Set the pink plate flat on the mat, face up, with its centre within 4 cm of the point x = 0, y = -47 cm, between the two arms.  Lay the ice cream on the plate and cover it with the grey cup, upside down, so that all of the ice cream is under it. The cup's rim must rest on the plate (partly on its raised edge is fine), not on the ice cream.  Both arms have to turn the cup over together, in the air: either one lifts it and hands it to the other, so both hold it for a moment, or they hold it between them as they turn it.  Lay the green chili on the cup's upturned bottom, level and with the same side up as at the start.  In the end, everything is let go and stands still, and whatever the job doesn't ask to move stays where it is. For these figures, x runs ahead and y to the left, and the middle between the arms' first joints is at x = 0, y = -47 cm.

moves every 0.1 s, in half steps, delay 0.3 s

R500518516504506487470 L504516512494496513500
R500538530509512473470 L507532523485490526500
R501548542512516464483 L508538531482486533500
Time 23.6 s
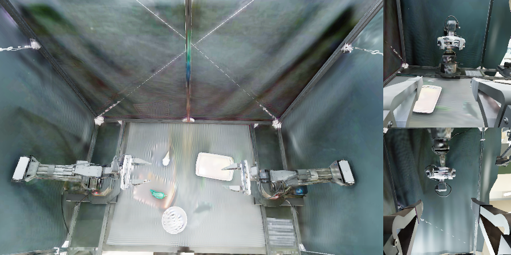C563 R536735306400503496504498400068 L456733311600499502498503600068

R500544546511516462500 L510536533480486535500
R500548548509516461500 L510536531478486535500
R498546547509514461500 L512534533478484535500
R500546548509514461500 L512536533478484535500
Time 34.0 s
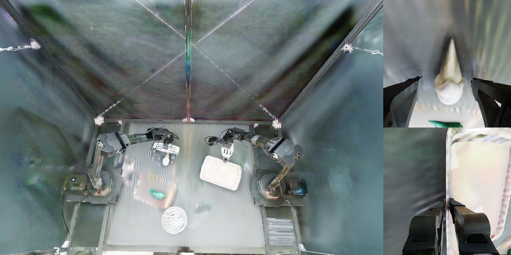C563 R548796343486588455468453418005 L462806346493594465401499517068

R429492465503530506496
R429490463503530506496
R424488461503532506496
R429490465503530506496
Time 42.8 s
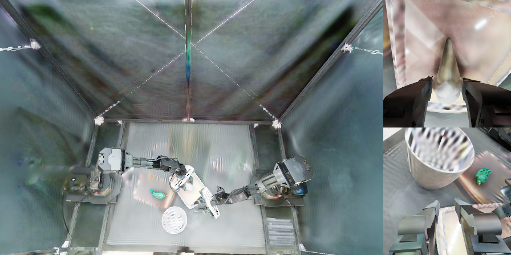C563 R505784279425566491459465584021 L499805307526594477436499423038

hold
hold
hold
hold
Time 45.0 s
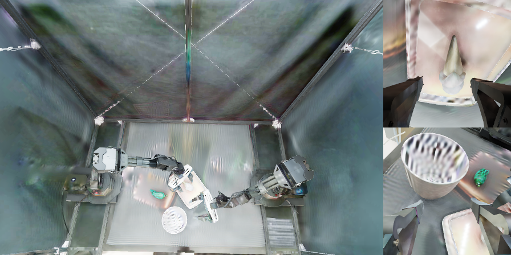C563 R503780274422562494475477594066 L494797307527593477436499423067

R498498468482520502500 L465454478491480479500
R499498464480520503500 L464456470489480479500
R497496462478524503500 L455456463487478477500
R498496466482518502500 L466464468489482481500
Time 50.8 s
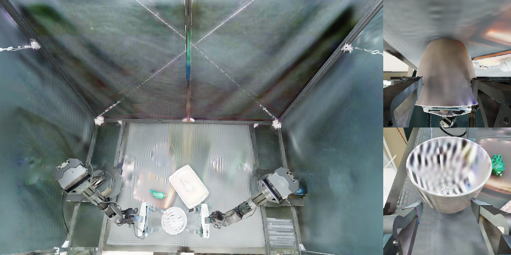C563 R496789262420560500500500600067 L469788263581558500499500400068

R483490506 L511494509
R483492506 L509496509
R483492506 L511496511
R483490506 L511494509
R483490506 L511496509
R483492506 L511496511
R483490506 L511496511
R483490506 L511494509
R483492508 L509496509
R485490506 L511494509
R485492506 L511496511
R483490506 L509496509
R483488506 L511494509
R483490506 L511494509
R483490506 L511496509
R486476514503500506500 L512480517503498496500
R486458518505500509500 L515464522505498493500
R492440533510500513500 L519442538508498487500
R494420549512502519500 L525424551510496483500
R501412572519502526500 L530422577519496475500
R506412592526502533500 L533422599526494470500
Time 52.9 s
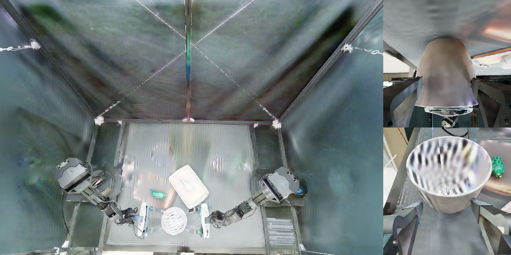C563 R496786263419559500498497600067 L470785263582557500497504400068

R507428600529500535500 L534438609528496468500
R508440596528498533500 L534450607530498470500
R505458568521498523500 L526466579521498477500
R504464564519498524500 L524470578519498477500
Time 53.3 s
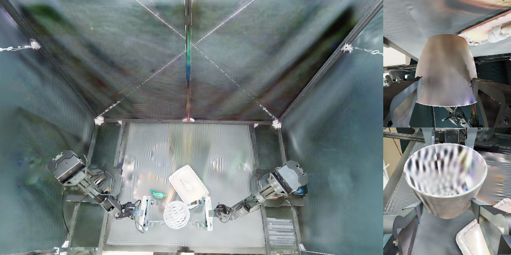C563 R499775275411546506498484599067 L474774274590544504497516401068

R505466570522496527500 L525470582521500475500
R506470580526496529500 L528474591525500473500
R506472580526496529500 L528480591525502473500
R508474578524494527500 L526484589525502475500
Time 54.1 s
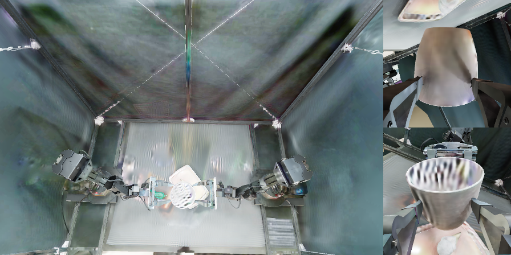C563 R505769297402520506497457590068 L481769296598518505496543410068

R497488543510498515500 L514484543510500485500
R496490535507500511500 L512484533506500487500
R498490531507500511500 L514482530506500487500
R498490533507500509500 L514482528506502487500
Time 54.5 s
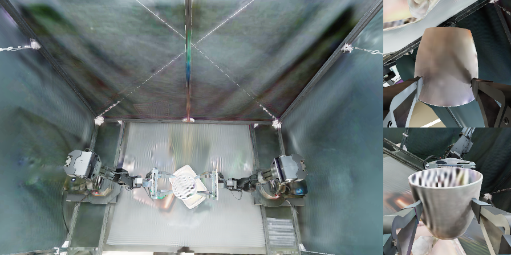C563 R507768305401510503497449586069 L483769305599510502497552415068

R498490533505500509500 L514482528505500489500
R498492531505502509500 L513484525505502489500
R500494528505502509500 L515482524504500487500
R500492528505502509500 L515480522504500487500
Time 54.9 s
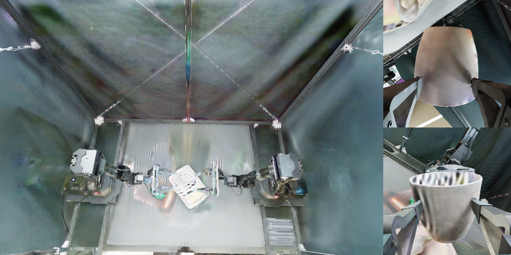C563 R507768308400506501497445584069 L483769309600507500497555417068

R497492525505502505500 L512478519505500489500
R495492521502504504500 L510478513503498492500
R494494517 L509480509501498494500
R496494515 L509480507501498494500
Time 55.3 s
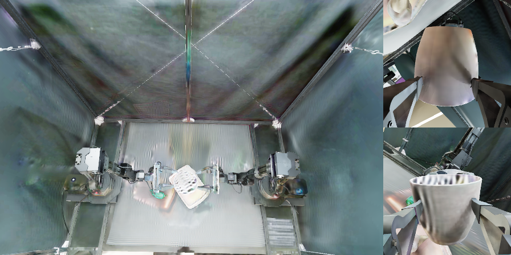C563 R508768311400503499497443582069 L484770311600504499497557418068

R494494515 L509480509501498492500
R494492515501504504500 L509478507501498492500
R496492513 L509478507501498492500
R494492513 L509478507501498492500
R494494513 L509480507501498494500
R494492515501506504500 L509478507501498492500
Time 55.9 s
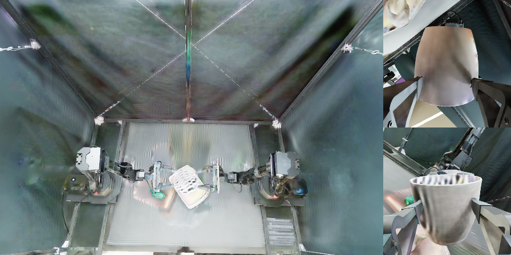C563 R508768311400503499497443582069 L484770312600504499497557418068

R494496515 L509480509501498494500
R494492515501504504500 L509480507501498494500
R494494515 L509478507501498492500
R494494513 L509478505501498492500
R493494511 L509478507501498492500
R494492513501506504500 L509480507501498492500
R494494513514506502500 L511476507515498492500
R494494513529504502500 L511478505529498492500
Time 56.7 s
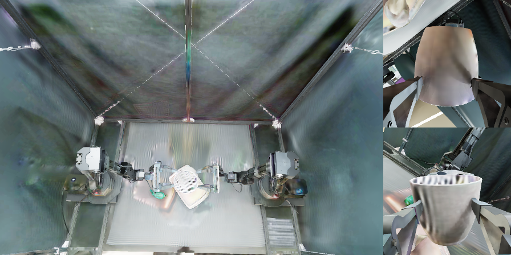C563 R508768311400503499497443582069 L484770312600504499497557418068

R492494515569504503500 L511478507569498491500
R494490513603504505500 L510478503604500493500
R494488513620504507500 L510474503620500493500
R494486513622502506500 L510474501622502492500
R491484511622502506500 L510478499624502494500
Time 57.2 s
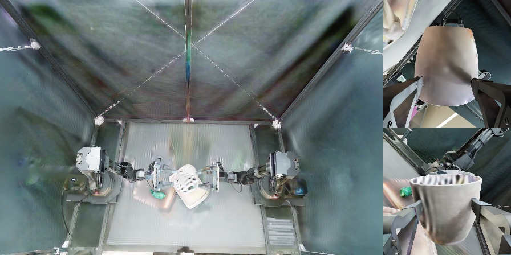C563 R508769311400504499497416554069 L484770313600504500496584446068

R491482511624502506500 L510480499624502494500
R491478509622502508500 L510480499624502494500
R493478507622502508500 L510480497624502494500
R492476503622500508500 L510480497624502494500
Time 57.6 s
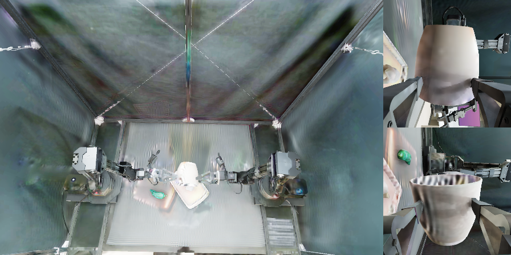C563 R508770312400504499496403477069 L484770314600504501496597522068

R492472501622500508500 L509478495624504494500
R492472499622498508500 L509478495624504494500
R491476495622496508500 L509478493624504494500
R489488493577494500500 L509490493579504500500
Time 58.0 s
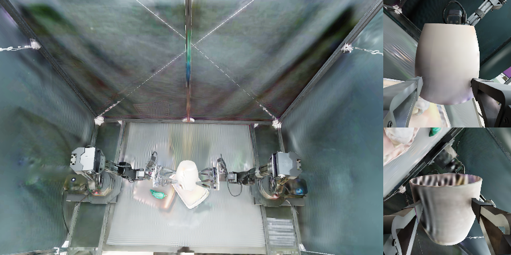C563 R508770314400505501496449414069 L484771315600505502496552585068

R487502490529496494500 L511502491531504508500
R487524492504498487500 L511520491510504513500
R487536496502498486500 L510528497506502513500
R486544498502498484500 L510538499504502514500
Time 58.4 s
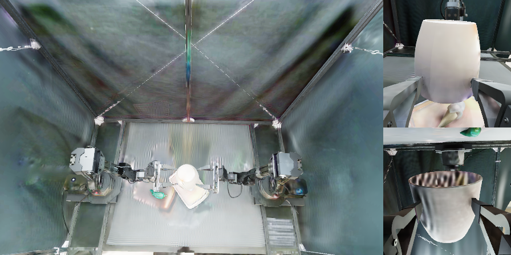C563 R508771314400508501499499400068 L485773315600509502497502600068

R484548500502498486500 L510544499504502514500
R486550502502498486500 L510548501504502516500
R484550504500500486500 L510546503504500516500
R484542504500500484500 L509540505502500516500
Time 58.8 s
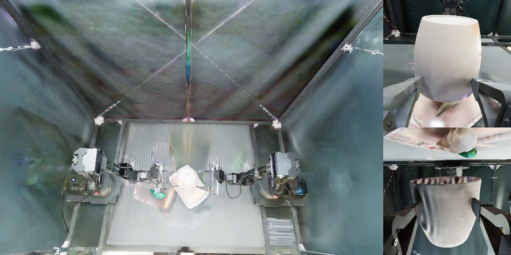C563 R509781314402521500500499400068 L485782315598521501499501600068

R485534508502502484500 L509532507502500516500
R485524506500500484500 L509522505502500516500
R485518506500500484500 L509516505502500516500
R485512506500502484500 L509510507502498516500
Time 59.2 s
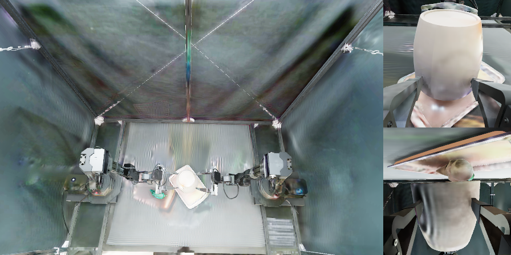C563 R509791313406533499500499400068 L485792315594534500499501600068

R487508506500502486500 L509506507502498516500
R489502506499502492500 L505502505501498510500
R490500503499502496500 L501500504
R502496504 L488496502
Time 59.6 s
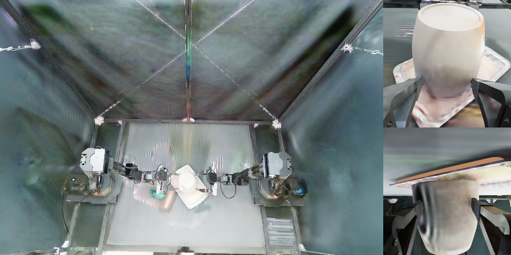C563 R509797314411546499501500400068 L485798315588547500500500600068

R514494502 L476496503
R534486502 L456488502502500504500
R553478501 L441480498503500508500
R563462504501502504500 L447476493506502513500
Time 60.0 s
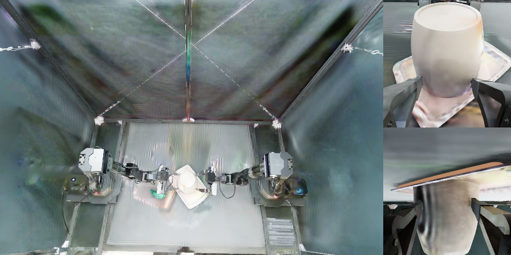C563 R509798314413549499501500400068 L484798315588548500500500600068

R568452507502504504500 L454482486507504519500
R560454508502506502500 L464484487507504519500
R562456508502506500500 L463486483507506523500
R564454508504506499500 L461488481508506527500
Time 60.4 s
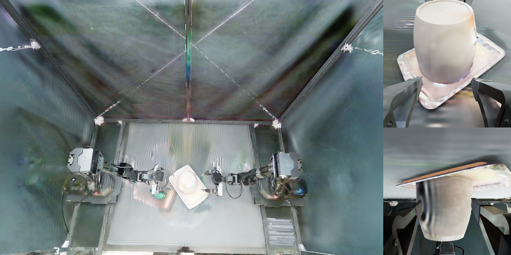C563 R519792313412547499502501400068 L476795313584555500501498600068

R549466506 L474486485505504520500
R527486503 L472486484503506524500
R510502501 L465488478504508530500
R504506501 L458494471505510536500
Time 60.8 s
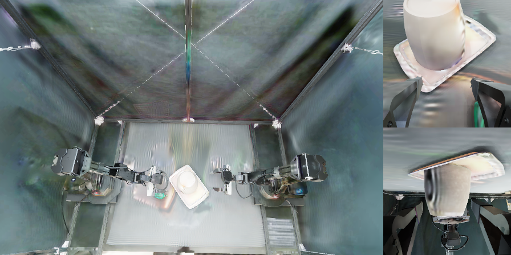C563 R529783314411546502499503400068 L470794310574567499505495600068

R502504500 L455498467503510538500
R502504502 L460504469503510536500
R504504501 L464506474500510530500
R502504502 L473506479501510524500
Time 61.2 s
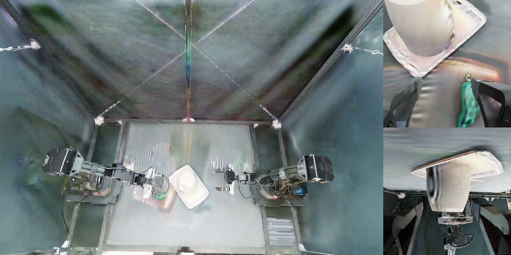C563 R530783314412547503499503400068 L463794305558581497512495599068

L478508483500506518500
L482510486500506516500
L486508488500504512500
L489508491500504512500
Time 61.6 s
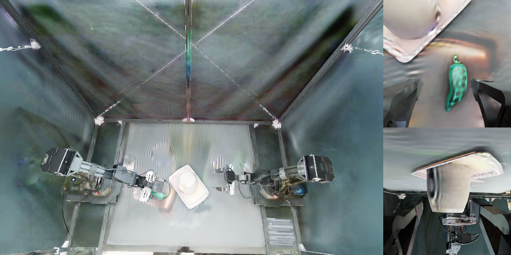C563 R530783314412547503498503400068 L457795301543590495518497598068

L489508489499504510500
L489508489499504510500
L491506491499504510500
L493504495499504506500
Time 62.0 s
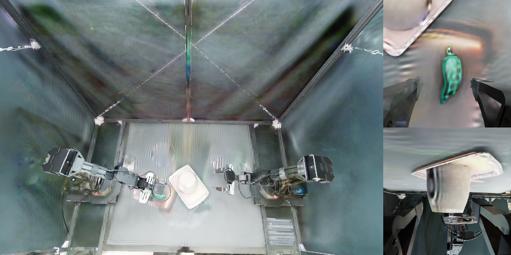C563 R530783314412547503499503400068 L455797299536593494520498598068

hold
hold
hold
hold
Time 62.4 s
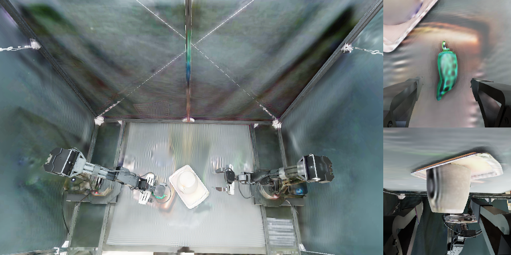C563 R530783314412547503499503400068 L453798298532595493522500598068

L506514499500500500493
L514524500500500500493
L514526498500500498493
L512524498
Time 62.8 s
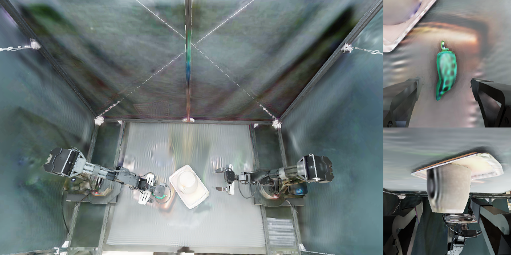C563 R530783314412547503499503400068 L453799298532595493522500597065

L510520499
L506520499
L504518501
L504516499
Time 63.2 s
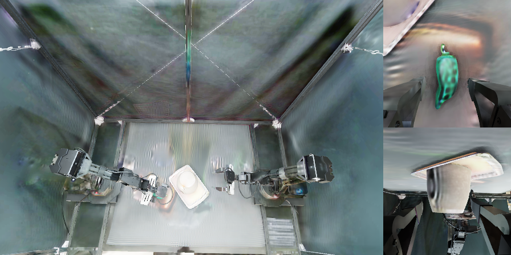C563 R530783314412547503499503400068 L456803298532594493522500598058

L504516499
L506514499
L504508499
hold
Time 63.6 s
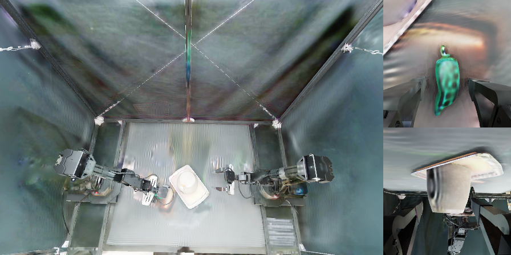C563 R530783314412547503499503400068 L456806298532594493522500598058

hold
hold
hold
L500502500502500500493
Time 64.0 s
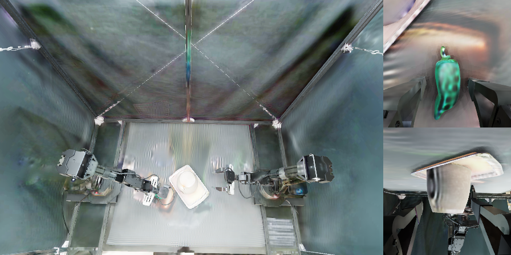C563 R530783314412547503499503400068 L457807298532594493522500598058

L498500500500500500493
L498502500500498502486
L496502502500498502486
L498500500500500500486
L496502502500500502486
L496502502500500502486
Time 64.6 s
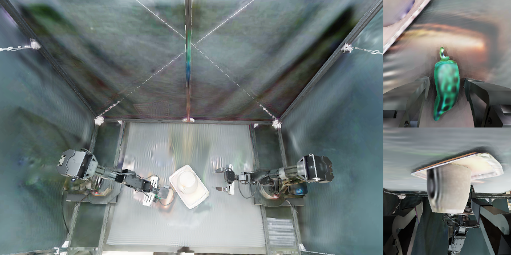C563 R530783314412547503499503400068 L457807297532594493522500598041

L498500502500500500486
L498500500500500500486
L496502501500500502486
L498500502500498500493
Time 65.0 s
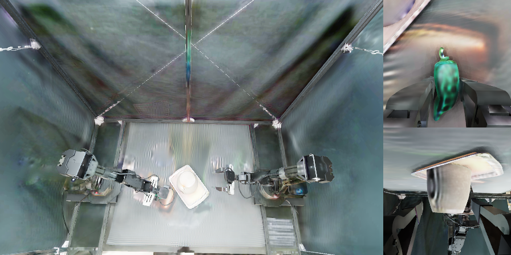C563 R530783314412547503498503400068 L457807297532594493522500597031

L498500500500500500493
L498472500500500500493
L500444502
L527410509500502498490
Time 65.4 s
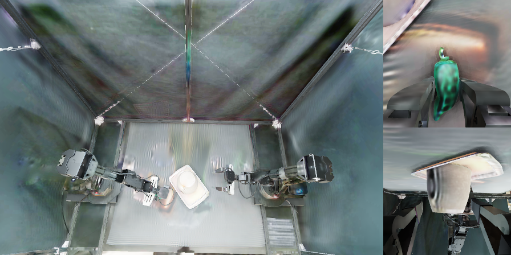C563 R530783314412547503498503400068 L457807297532594493522500597030

L551390518499504496490
L572384527499510494490
L581388530499512494490
L593396534497514494490
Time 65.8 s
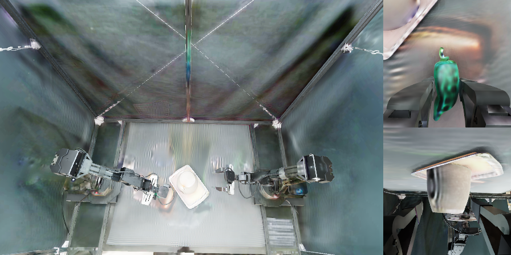C563 R530783314412547503498503400068 L459796299529595493525500597030

L598404538498514496490
L595428536498512496490
L587444533499512496490
L582456530499512496490
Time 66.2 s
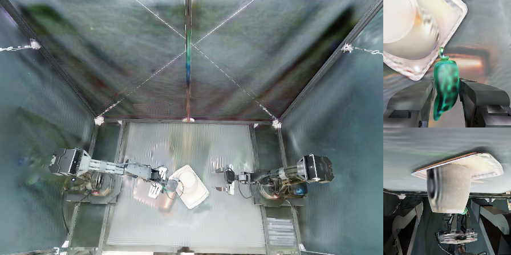C563 R530783314412547503498503400068 L473779305529595489534500594030

L559468519499508496490
L557482519499508496490
L557490519499508496490
L559492521499508494490
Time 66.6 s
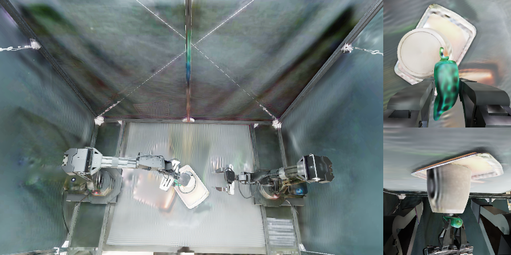C563 R530783314412547503498503400068 L485773310528595487540501592030

L553492517499506494490
L540488513499504494490
L529496506499502494490
L521500503499502494490
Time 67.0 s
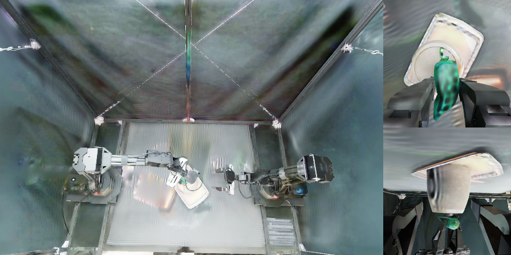C563 R530783314412547503498503400068 L493775313527595486545501589030

L516504502499502494490
L515500504499500494490
L512504502
L510506503
